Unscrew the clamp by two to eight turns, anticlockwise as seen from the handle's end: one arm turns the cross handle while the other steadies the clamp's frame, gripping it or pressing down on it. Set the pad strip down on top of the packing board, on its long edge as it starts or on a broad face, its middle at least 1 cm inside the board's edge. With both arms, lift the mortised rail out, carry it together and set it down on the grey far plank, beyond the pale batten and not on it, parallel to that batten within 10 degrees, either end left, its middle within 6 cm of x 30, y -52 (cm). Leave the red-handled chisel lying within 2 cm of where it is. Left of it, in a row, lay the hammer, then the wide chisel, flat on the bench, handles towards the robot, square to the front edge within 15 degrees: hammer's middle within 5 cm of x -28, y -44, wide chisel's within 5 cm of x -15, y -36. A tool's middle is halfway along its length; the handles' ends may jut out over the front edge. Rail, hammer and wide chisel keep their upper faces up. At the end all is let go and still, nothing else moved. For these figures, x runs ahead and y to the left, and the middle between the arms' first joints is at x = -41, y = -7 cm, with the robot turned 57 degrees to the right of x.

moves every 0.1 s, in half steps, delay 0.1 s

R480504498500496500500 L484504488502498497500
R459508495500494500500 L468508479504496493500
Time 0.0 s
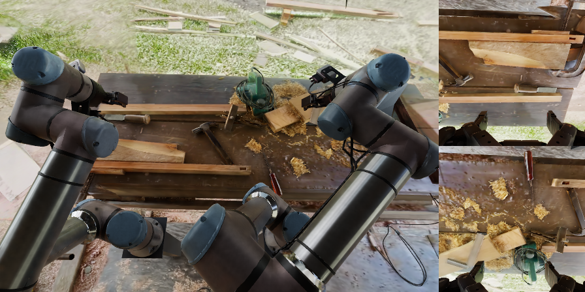C560 R586644375500589546400499502087 L408643375499589546400498501088

R415518491500486500500 L434514455508492486500
R379524486500480500500 L403520435512488479500
R341532480500472500500 L372528413516484472500
R312536478500468500500 L349532397519480467500
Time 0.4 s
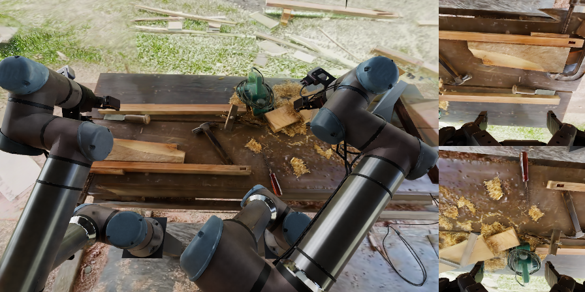C560 R575646374497589546400499495087 L399645369503587548400505497088

R295540475500464500500 L338536384520478465500
R286542472500464500500 L330536378523478465500
R281544472500462500500 L331538369524478463500
R279544471501462498500 L333540365524478463500
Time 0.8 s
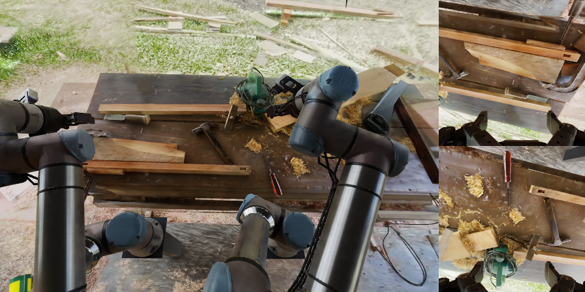C560 R550651371490589545402499480087 L379649356511583555403520489088

R277546471501462498500 L338540357525476461500
R277546471500462500500 L342540350525476461500
R275546470500462500500 L348540342526474459460
R275546470498462499500 L354538336526474459460
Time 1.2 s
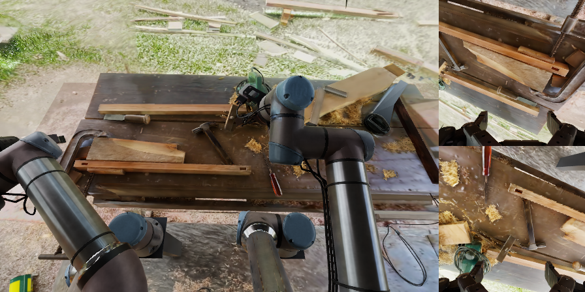C560 R523656368484589543406500465087 L360655338519575563409537483088

R274546468498462499500 L364540328526474459460
R274546468498462499500 L372540321526472459490
R275546466500462500500 L383542313526472459460
R276548464500460500500 L392542309526472459460
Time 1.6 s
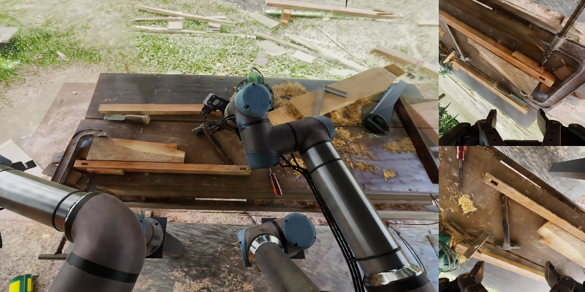C560 R496662365477589539413500450087 L344660318524565572419555478050

R277550460500460500500 L405544303526472459460
R277552458500460500500 L417544298527474458460
R278554454501462498500 L429546294526474459460
R279556452501462498500 L436548290526474459471
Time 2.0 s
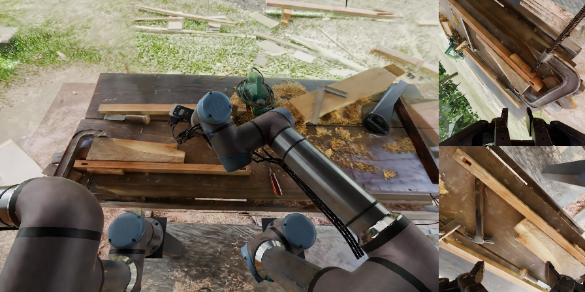C560 R469668360471589534423500437087 L332666294526553581433570476015

R281558448501462498487 L445556291524474458485
R282560447500462500487 L451566292524474458492
R284562443500460500487 L459586302525474457500
R285564441500460500490 L466604310526472455500
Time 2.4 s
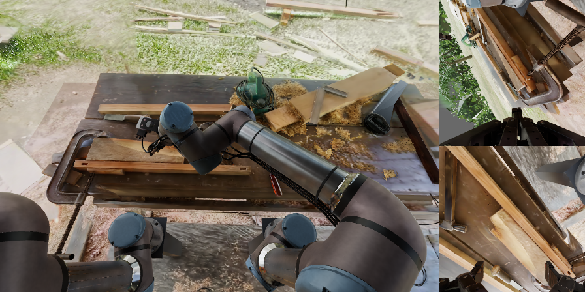C560 R443675354467590530434500425081 L325673269524540588449583477000

R285566437500460500493 L477630328527472453500
R287568433500460500500 L484650343528472451500
R289572430500462500500 L497672369528472451500
R291574426500462500500 L505688390527472453500
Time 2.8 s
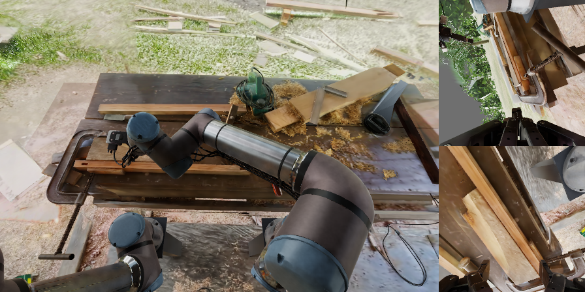C560 R417682347462590524447500415074 L322689249520525595469593482000

R293576423500462500500 L516692419525474457500
R295576420500462500500 L522692441523474460500
R296578418500460500500 L524674463518478464500
R297578416500460500500 L525656477515482469500
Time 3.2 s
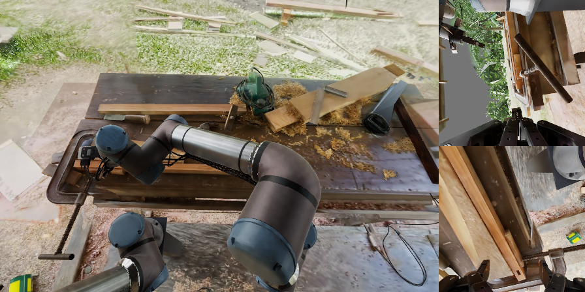C560 R392691338459590517461500408074 L324711239513512598488599489000

R300580415500460500500 L521622487513486477500
R300580415498462499500 L517594494510490483500
R309580416498462499500 L511562497507494488500
R315578420498464499500 L508538498504496493500
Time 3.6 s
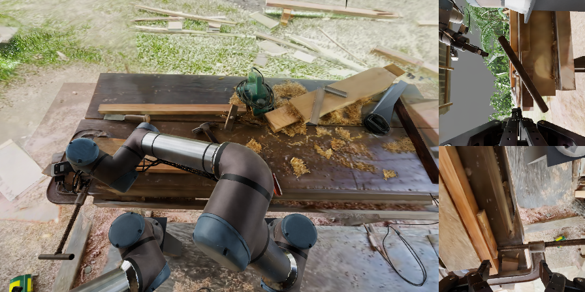C560 R368700328457590510477500403074 L326725238508506599498600494000

R337568427500468500500 L504520500
R357560436500472500500 L503510499
R388548450500478500500 L500506500
R416538461500484500500 L500504500
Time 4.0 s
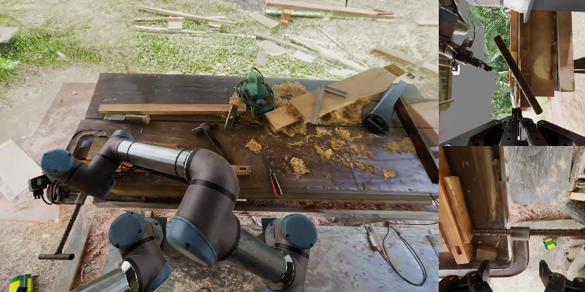C560 R349708320456590505490500401074 L326728238507505600500600495000

R446526474500490500500
R468518484500494500500
R483510490
R491506495
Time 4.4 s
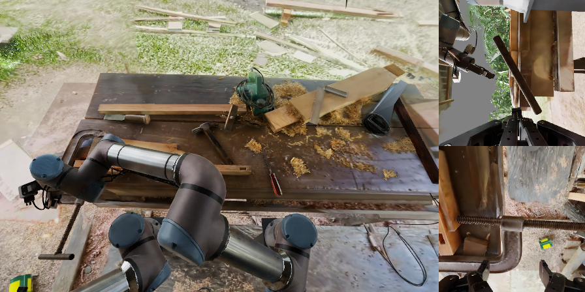C560 R343711317456590503494500400074 L326728238507505600500600495000

R495504497
R497504498
R498504499
hold
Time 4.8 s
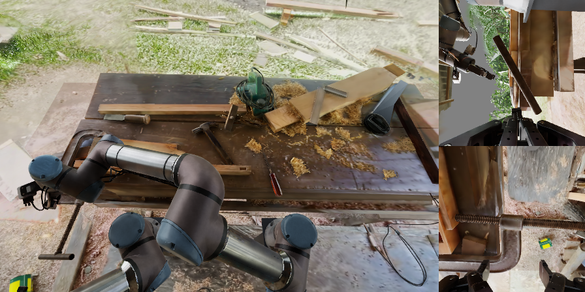C560 R342711317456590503494500400074 L326728238507505600500600495000

hold
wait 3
R496516502 L518500505
R492532502 L532502512
R479566504 L566506526
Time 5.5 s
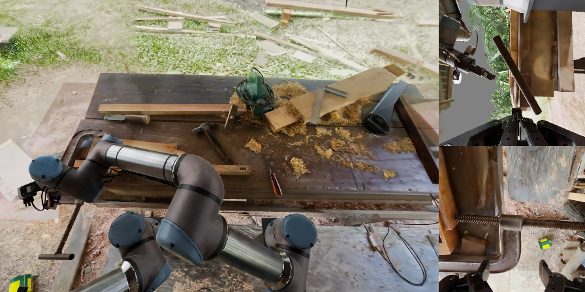C560 R342712317456590503494500400074 L327728238507505600500600495000

R471592506 L595508536
R464604507 L626512549
R463608509500502500500 L648514559
R466598508 L648516564
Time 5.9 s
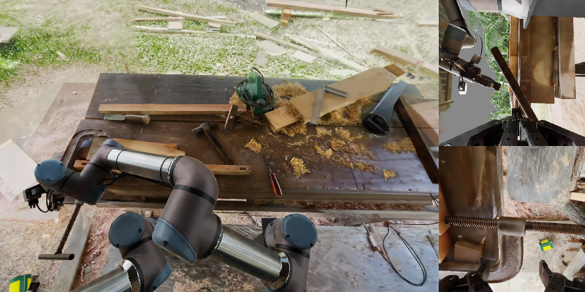C560 R338723318456590503494500400074 L339730243507505600500600495000

R469584505 L640514566
R475566504 L614512567
R477552503 L589510569
R485536503 L565508572
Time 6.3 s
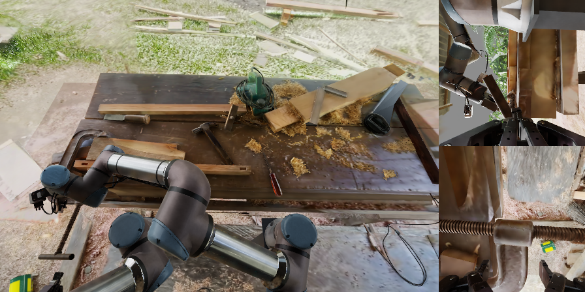C560 R335733318456590503494500400074 L355731251507505600500600495000

R490522501 L546506572
R495510501 L529504567
R497504501 L517504558
R497498501500500500460 L509502540
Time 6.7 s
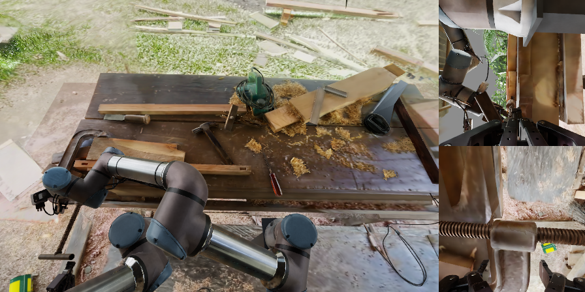C560 R334736318456590503494500400074 L361732259507505600500600495000

R499496502500500500460 L506500526
R499496502500500500460 L501500514
L500500507
R502498501500500500460
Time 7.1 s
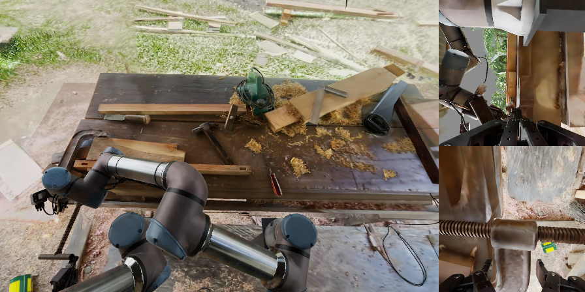C560 R333735319456590503494500400051 L361732262507505600500600495000

R502500497500500500460
R500500496500500500460
R500500496500500500460
hold
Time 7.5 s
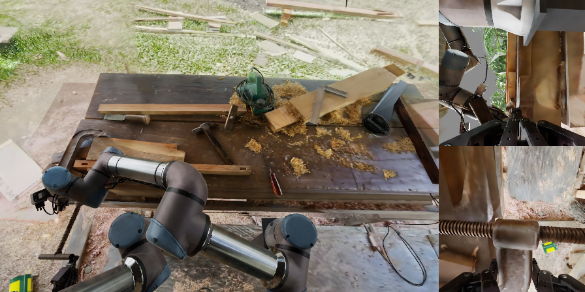C560 R333735319456590503493501400050 L361732263507505600500600495000

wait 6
L500488500
L502474501
L499462502
L496454502
L486438504
L475426507
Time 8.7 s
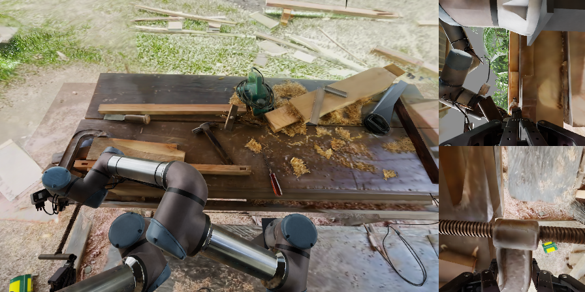C560 R333735319456590503493501400050 L361728263507505600500600495000

L439412509
L404402510
L366426513
L338454513
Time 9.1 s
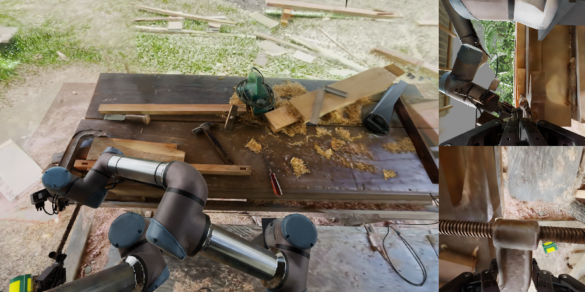C560 R333735319456590503493501400050 L353717264507505600500600495000

L333512510
L337562508
L376616503
L414654497
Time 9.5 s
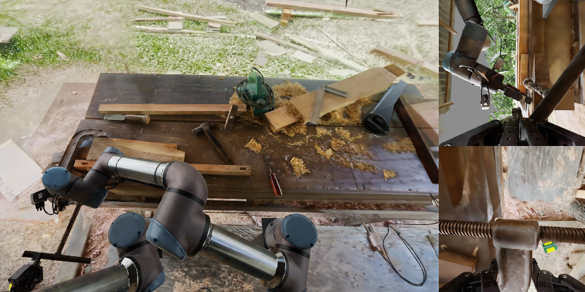C560 R333735319456590503493501400050 L334719265507505600500600495000

L481668494
L535672488
L596640486
L641608484
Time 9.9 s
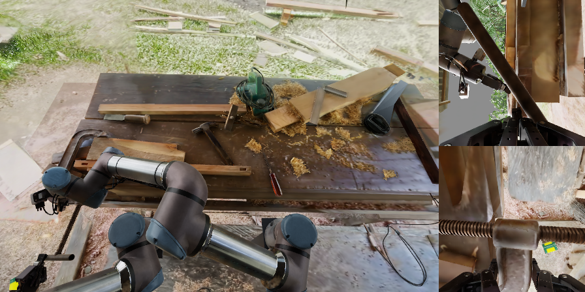C560 R333735319456590503493501400050 L332739263507505600500600495000

L665544486
L674490489
L651428494
L624378497
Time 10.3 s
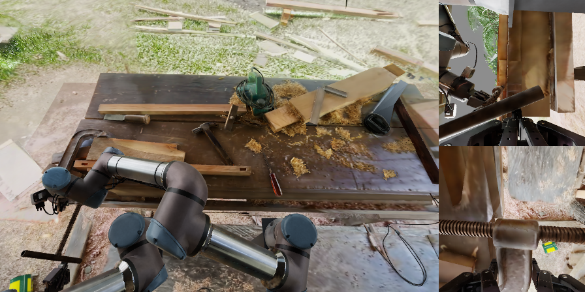C560 R334735319456590503493501400050 L351743262507505600500600495000

L565346503
L516328509
L451342513
L402362515
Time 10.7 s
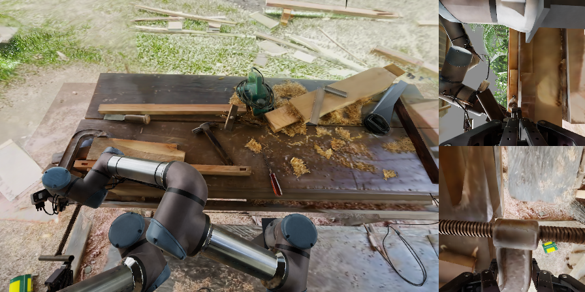C560 R334735319456590503493501400050 L358725262507505600500600495000

L358414515
L331462514
L336528510
L348582508
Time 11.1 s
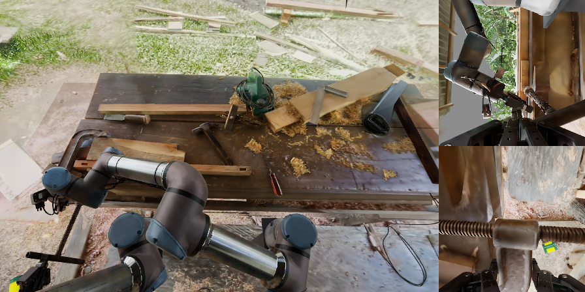C560 R333735319456590503493501400050 L341716263507505600500600495000

L396632500
L438664495
L506670490
L561664486
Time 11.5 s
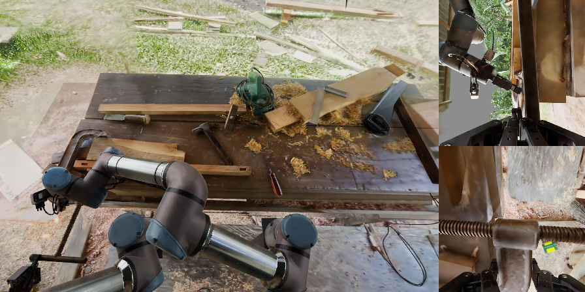C560 R334736319456590503493501400050 L329731263507505600500600495000

L615624485
L656584485
L668518488
L672464490
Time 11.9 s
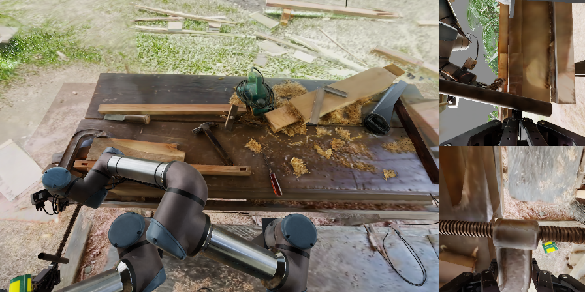C560 R334736319456590503493501400050 L343745261507505600500600495000

L638404496
L604360500
L543338506
L490328510
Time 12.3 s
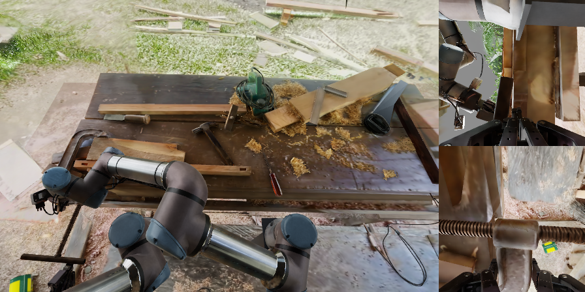C560 R334736319456590503493501400050 L358733260507505600500600495000

L430352513
L385378515
L369424512
L364462512
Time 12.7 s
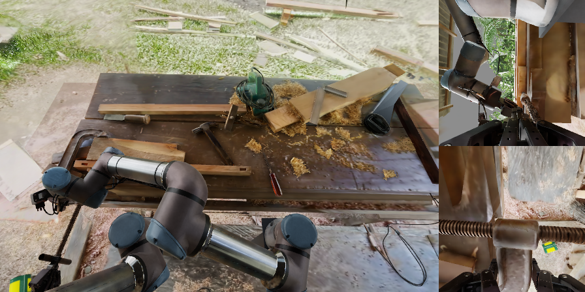C560 R334736319456590503493501400050 L349716262507505600500600495000

L387490509
L411510507
L441514506
L466512503
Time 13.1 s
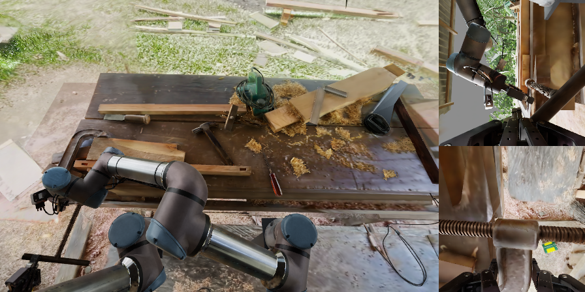C560 R334736319456590503493501400050 L336715263507505600500600495000

L481508501
L490504501
L496502500
hold
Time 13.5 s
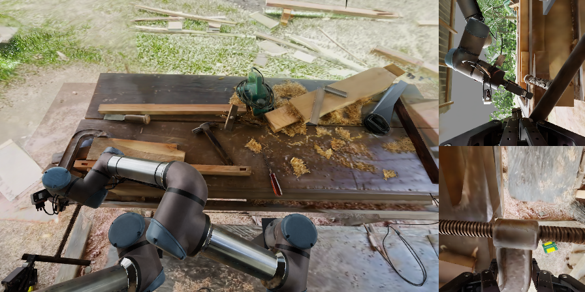C560 R334736319456590503493501400050 L334716263507505600500600495000

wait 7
L500498491
L500496479
R499500497501500505490 L498492460
R499504497506500510490 L494488441
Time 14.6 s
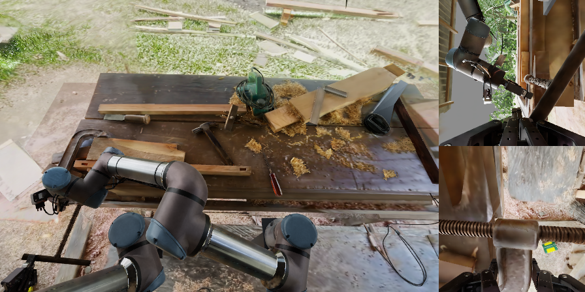C560 R334736319456590503493501400050 L334715261507505600500600495000

R498506499509500517490 L490474432
R498504499512500523490 L489462427496500500500
R498502499513500521490 L484442440487498502500
R498500499511500520490 L480424454480498502500
